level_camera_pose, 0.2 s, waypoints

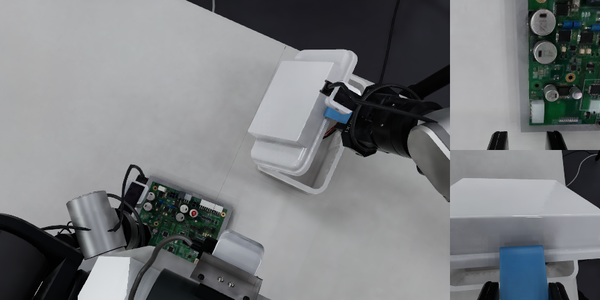R 224 930 208, -38 87 32, 48 -11 87, 37. L -202 1101 1, 0 100 1, 93 0 -36, 27. Camera 1166, 0 99 16, 100 0 0
R556733302462587532548489587037 L450775250500600501593500464027

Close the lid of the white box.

R559735301460585533548490587022
